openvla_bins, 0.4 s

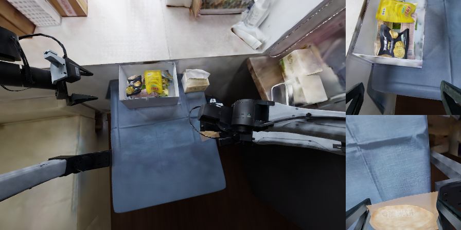R 184 55 487, -2 23 97, 100 5 1, 82. L -315 -113 371, 56 -8 82, 26 96 -8, 97. Camera 569, 6 -21 -98

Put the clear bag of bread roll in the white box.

128 126 117 128 128 128 209 128 128 128 128 128 128 255
